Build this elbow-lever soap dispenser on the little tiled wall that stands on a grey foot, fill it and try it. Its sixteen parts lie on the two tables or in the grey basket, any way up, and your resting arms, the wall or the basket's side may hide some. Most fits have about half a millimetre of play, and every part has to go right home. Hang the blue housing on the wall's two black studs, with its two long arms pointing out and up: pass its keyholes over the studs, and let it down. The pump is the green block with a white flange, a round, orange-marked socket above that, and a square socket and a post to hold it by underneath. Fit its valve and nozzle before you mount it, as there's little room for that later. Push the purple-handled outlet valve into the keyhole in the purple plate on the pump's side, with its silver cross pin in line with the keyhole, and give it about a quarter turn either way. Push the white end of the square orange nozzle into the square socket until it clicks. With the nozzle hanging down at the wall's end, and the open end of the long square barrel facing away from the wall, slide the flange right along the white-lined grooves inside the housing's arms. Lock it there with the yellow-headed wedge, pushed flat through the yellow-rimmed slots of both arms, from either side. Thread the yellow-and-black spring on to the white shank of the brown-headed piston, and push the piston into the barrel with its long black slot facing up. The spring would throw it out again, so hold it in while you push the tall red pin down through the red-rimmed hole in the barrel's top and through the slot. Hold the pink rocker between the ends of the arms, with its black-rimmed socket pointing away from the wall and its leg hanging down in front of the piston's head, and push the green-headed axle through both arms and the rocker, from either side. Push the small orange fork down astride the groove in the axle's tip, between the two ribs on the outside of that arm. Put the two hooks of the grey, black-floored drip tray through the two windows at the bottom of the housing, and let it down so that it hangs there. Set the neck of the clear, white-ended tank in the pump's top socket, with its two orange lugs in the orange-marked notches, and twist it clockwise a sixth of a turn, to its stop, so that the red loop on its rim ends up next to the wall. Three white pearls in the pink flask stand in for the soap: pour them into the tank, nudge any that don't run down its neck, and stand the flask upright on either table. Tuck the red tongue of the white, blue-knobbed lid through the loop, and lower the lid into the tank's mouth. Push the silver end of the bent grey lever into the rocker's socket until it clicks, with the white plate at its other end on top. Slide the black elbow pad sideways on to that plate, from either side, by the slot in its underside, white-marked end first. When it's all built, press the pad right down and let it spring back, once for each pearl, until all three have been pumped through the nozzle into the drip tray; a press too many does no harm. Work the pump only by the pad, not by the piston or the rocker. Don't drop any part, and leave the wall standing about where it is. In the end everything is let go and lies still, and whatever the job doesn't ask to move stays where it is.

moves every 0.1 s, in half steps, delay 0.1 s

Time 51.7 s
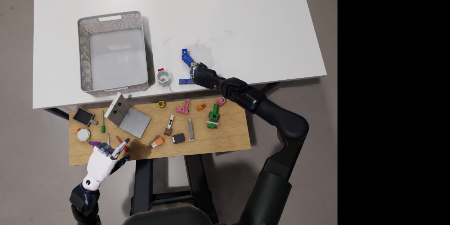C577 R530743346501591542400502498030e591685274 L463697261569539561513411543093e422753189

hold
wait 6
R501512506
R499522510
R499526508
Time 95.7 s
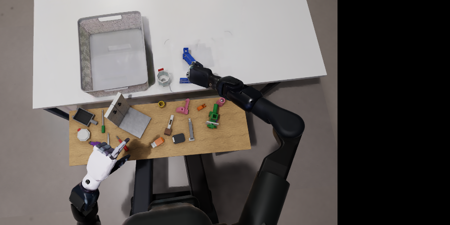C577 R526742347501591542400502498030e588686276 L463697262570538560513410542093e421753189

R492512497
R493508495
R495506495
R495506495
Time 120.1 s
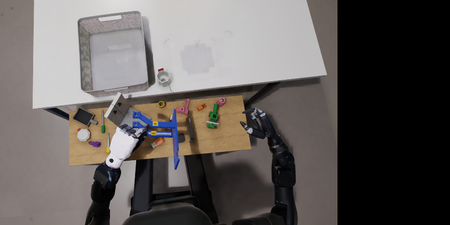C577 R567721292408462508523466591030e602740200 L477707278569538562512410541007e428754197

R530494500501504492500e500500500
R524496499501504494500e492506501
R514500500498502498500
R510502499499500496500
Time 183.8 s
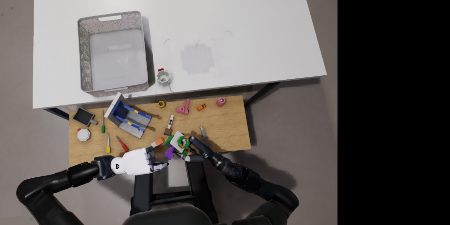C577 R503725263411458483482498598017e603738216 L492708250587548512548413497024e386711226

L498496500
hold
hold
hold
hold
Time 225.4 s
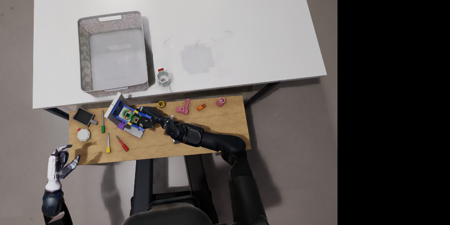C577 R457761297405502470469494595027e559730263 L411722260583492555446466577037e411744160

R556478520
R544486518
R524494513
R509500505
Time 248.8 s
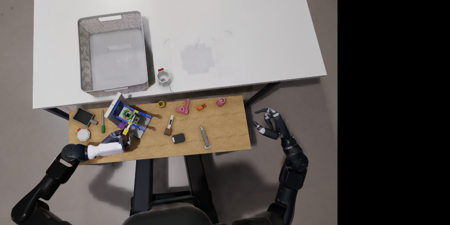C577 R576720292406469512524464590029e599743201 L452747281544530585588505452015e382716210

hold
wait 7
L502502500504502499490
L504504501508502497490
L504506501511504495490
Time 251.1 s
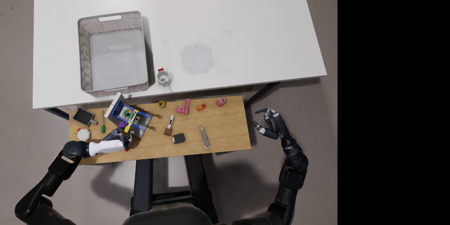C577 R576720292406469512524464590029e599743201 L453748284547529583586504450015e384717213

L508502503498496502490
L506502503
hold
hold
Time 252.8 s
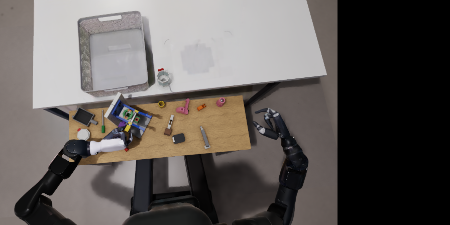C577 R576720292406469512524464590029e599743201 L454748285545530584587505452015e384717214

L507498511
L507498509
L505498505
L504498503
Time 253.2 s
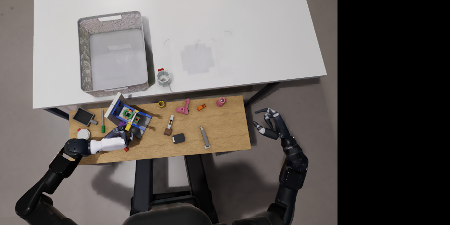C577 R576720292406469512524464590029e599743201 L454747286545531584587505452015e384717215

L504498503e499492510
L504498503e499492510
hold
hold
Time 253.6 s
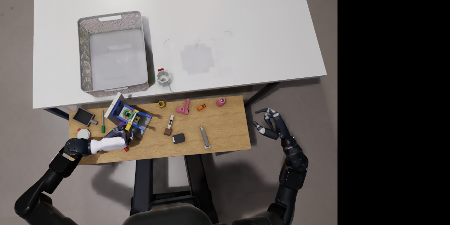C577 R576720292406469512524464590029e599743201 L455747286545531584587505452015e384716215

hold
hold
hold
hold
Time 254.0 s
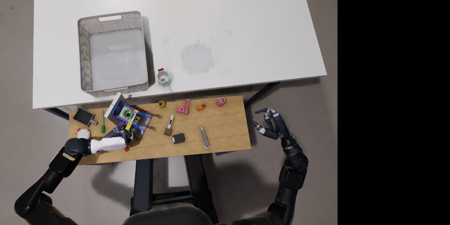C577 R576720292406469512524464590029e599743201 L455747286545531584587505451015e384716216

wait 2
L500500498500502500522
L500500500500502500522
L500500500500502500512
L497498504
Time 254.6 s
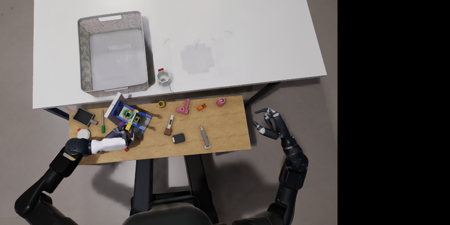C577 R576720292406469512524464590029e599743201 L455748285546531583587505450025e384716216

L496498503
L496498503
L497498504
L494486497
L491476489
L487460478
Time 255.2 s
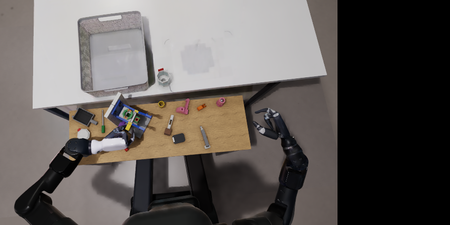C577 R576720292406469512524464590029e599743201 L455747285546531583586504450025e383715215

L484450472
L487466480
L486492496
L489502505
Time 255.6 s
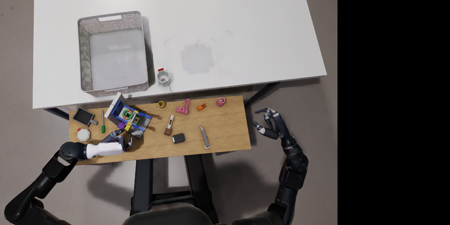C577 R576720292406469512524464590029e599743201 L454739280548530582586504448025e380711212

L491502505
L491502505
L491502505
L494502503
L496500501
hold
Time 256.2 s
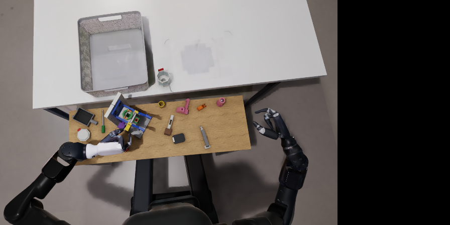C577 R576720292406469512524464590029e599743201 L454740280547531583586504449025e379711212

hold
hold
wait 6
L488496482500498500471
L479494463500498500471
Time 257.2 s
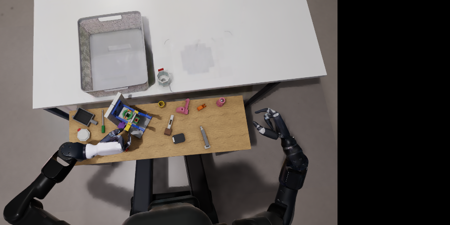C577 R576720292406469512524464590029e599743201 L453739280546531583587504450009e379710211

L481516465504502513495
L487534478509506521500
L495524489508504515500
L504520497506506513500
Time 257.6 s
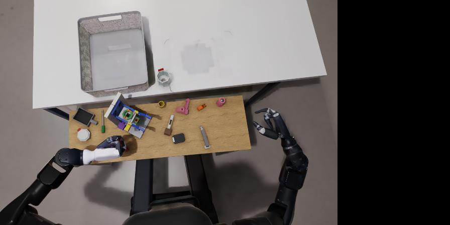C577 R576720292406469512524464590029e599743201 L450743275544532584585515450000e377708208

L505522505508506513500
L507522507506506513500
L509516505505504509500
L511506508503504504500
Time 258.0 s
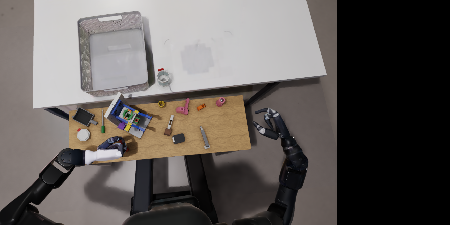C577 R576720292406469512524464590029e599743201 L450747276544532584582524448000e377709209

L511504512
L512502514
L514504514
L513502510502504502500
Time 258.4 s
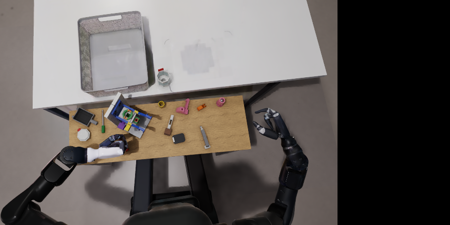C577 R576720292406469512524464590029e599743201 L451748279543532584582525449000e378710211

L509502505
L506502501
L506502499
L506502497
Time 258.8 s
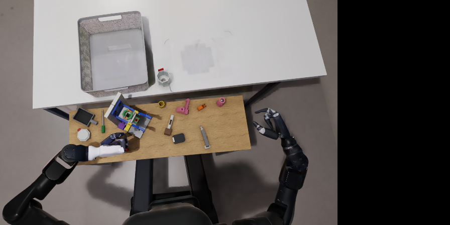C577 R576720292406469512524464590029e599743201 L451748280543532584582526449000e379710212

L506502497
L504500497
hold
hold
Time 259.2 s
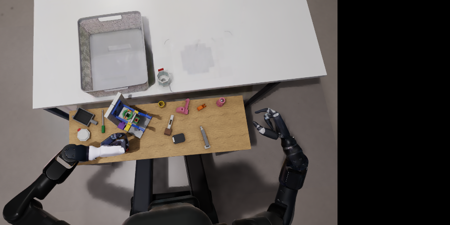C577 R576720292406469512524464590029e599743201 L452748279544532584581526447000e379710212

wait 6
L505502505
L509504509
L509502507
L505502509
L504502513
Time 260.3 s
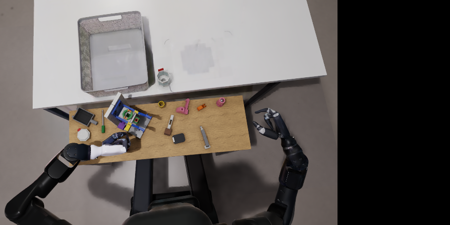C577 R576720292406469512524464590029e599743201 L453748280545532584581526447000e380711214

L506502513
L507500511
L503500506
hold
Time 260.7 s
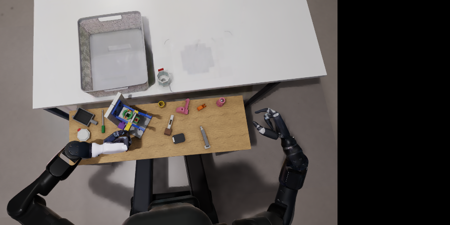C577 R576720292406469512524464590029e599743201 L454748282545532584581526447000e381711215

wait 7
L495500491
L490500483
L489500478
L490500485
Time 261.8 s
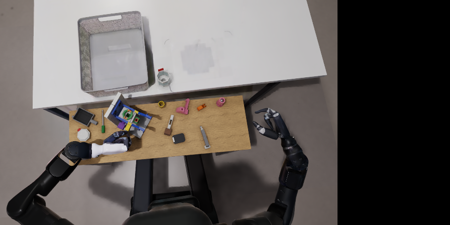C577 R576720292406469512524464590029e599743201 L454749280545533583580526447000e380711214

L492500487
L492500487
L490500485
L488500484
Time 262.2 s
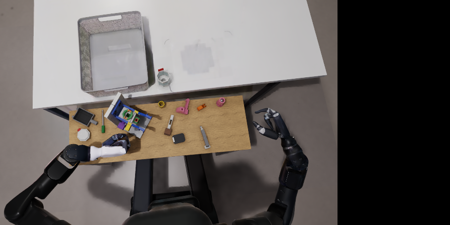C577 R576720292406469512524464590029e599743201 L453749278545533583580526446000e379711212

L490500485
L493500491
L495498495
L496498497
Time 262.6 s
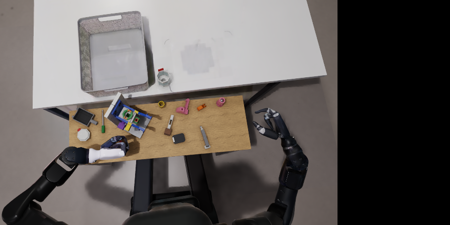C577 R576720292406469512524464590029e599743201 L452749276545533583580526446000e378710210

L498498498
hold
L498498498
hold
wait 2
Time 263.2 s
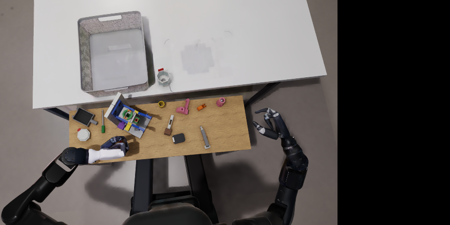C577 R576720292406469512524464590029e599743201 L451749276545532583581526447000e378709209

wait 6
L487494480498500500532
L473490460498500500532
L462494481499484496519
L462500511501468492506
L464504525501462492500
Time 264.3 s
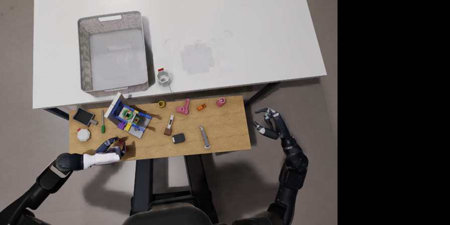C577 R576720292406469512524464590029e599743201 L445747275536530588587525457026e375708203

L467506524499464490500
L462508525499464490500
L458510525499462490500
L458512527499462492500
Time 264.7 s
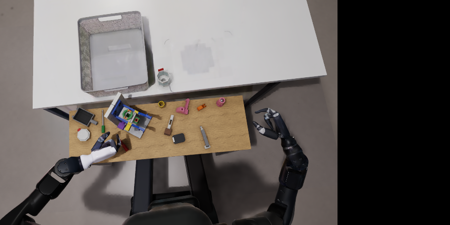C577 R576720292406469512524464590029e599743201 L438747280516528595595521478026e375710199

L462512525497462490500
L464512527497464490500
L464512527499464490500
L466512528500464488500e520538489
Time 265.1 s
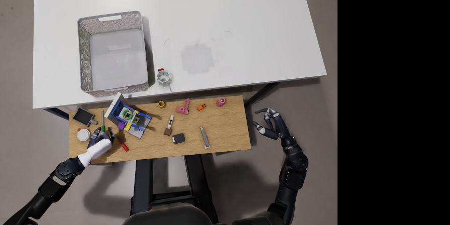C577 R576720292406469512524464590029e599743201 L428749287488527596599515508026e377714196

L468514528498464488500
L470518526496462487500
L470520526496464485500
L474520525496466485500
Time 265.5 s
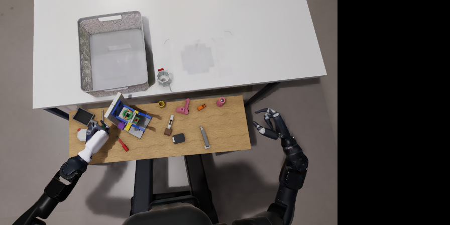C577 R576720292406469512524464590029e599743201 L421750292468528590595508531026e380720195

L474520525496464485500
L481522522494464485500
L485526520492466485500
L490530517492468483500
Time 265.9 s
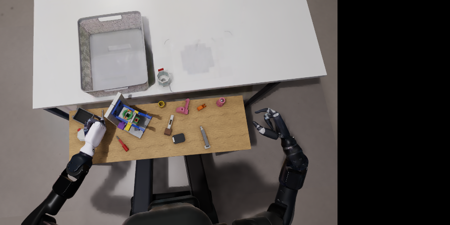C577 R576720292406469512524464590029e599743201 L414753297448534578584501555026e386727197

L490530515492466483500
L494534511490466483500
L499536508488468482500
L504538503486470482500
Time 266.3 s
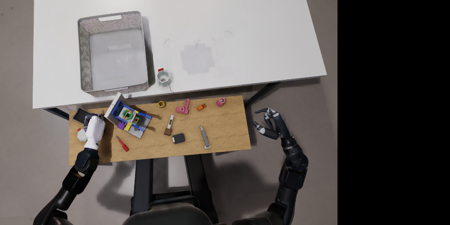C577 R576720292406469512524464590029e599743201 L410760299433546559565497576026e394734200

L504538501486470482500
L508536499488474484500
L512532498489482488500
L514528498491488491500
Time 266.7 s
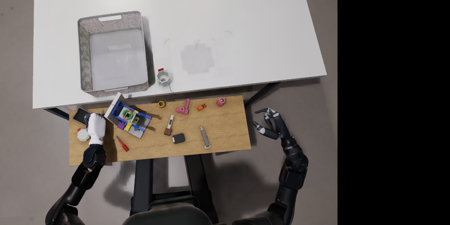C577 R576720292406469512524464590030e599743201 L409766299428556541549498587026e400739202

L510520499493492493500
L508516501497498496500
L508516503
L508518503
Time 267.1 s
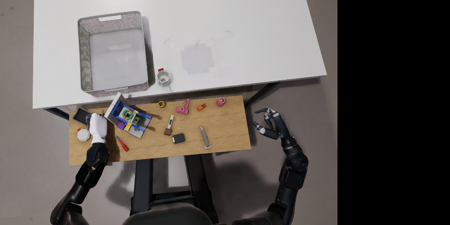C577 R576720292406469512524464590030e599743201 L409770298428559536545500589026e403741203

L510518503
L508518501500500498500
L508516499
L510510501
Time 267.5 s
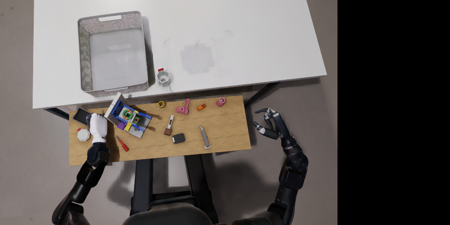C577 R576720292406469512524464590030e599743201 L409772298428559536544499590026e404742203

L510504501
L508502503
L508502503
L510502501
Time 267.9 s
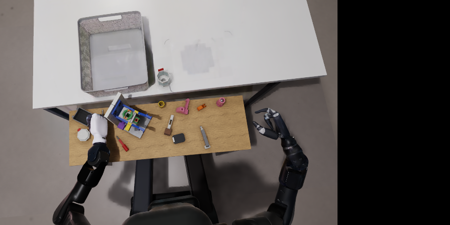C577 R576720292406469512524464590030e599743201 L409773298428560536544499590026e404742203

L508502501
L504502501
hold
hold
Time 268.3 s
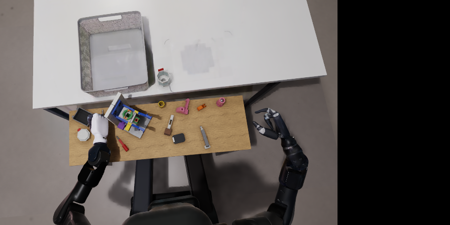C577 R576720292406469512524464590030e599743201 L410773299429560536545499590026e404742203

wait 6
L500512500
L500522500
L501528496
L501524496
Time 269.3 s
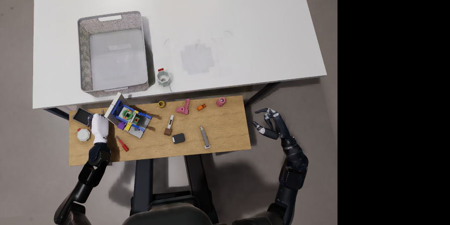C577 R576720292406469512524464590030e599743201 L410776299429560537545498589026e405743203

L500516498
L500514498
L502514500
L500516498
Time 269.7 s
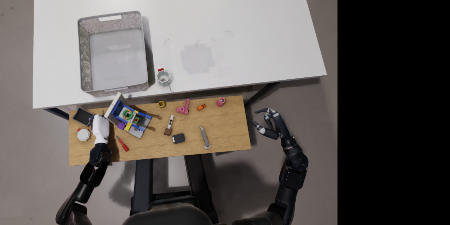C577 R576720292406469512524464590030e599743201 L410779298429560536545499590026e406744203

L500514498
L500508498e513508496
L502504500e511508495
hold
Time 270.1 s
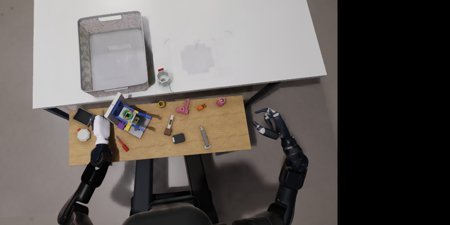C577 R576720292406469512524464590030e599743201 L410781298429560537545498589026e408744202

hold
hold
hold
L498500500498500500470
L500500500500500500470
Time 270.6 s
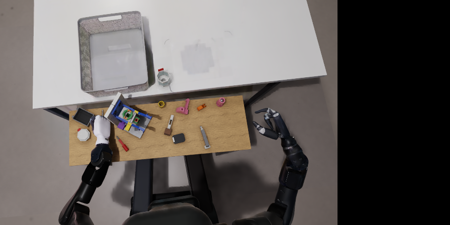C577 R576720292406469512524464590030e599743201 L410781298429560536545499589015e408745202

L498500500500500500490
L500500500500500500490
L500500500500500500490
L498476500
L498452500
L484418502500498498490
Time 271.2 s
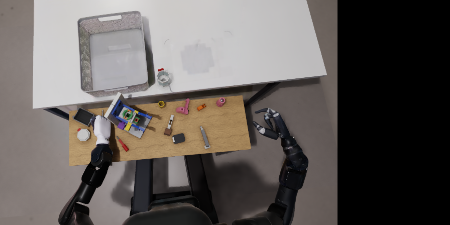C577 R576720292406469512524464590030e599743201 L411778298429561536545500589015e406743202

L469396504500496498490
L455380506502496498490
L447378503500498498490
L448378495500500502490
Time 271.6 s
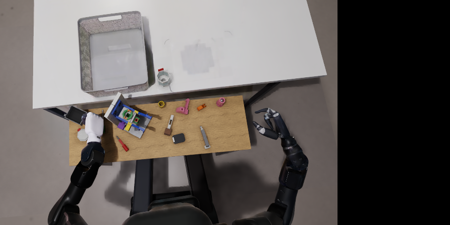C577 R576720292406469512524464590030e599743201 L405760297432565533544501590015e398737203

L453374490501504506490
L482418465500506514490e436434493
L504462444497506522490e452452481
L516494440491508519490
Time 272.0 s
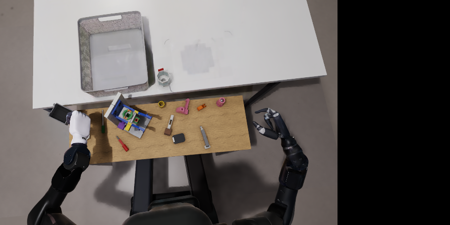C577 R576720292406469512524464590030e599743201 L401743291428560534546505589015e388728203

L524518443492506513490
L528532445492502513490
L536548440490502511490e511518475
L529534462493502505490e504508486
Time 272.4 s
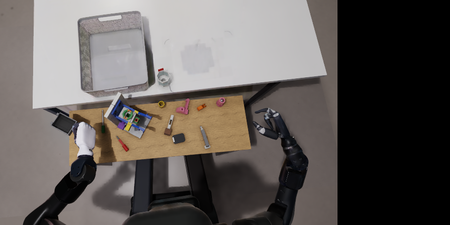C577 R576720292406469512524464590030e599743201 L406748280423554534547513587015e387728198

L531530462
L534528456500500502490
L548540446498502502490
L534532460
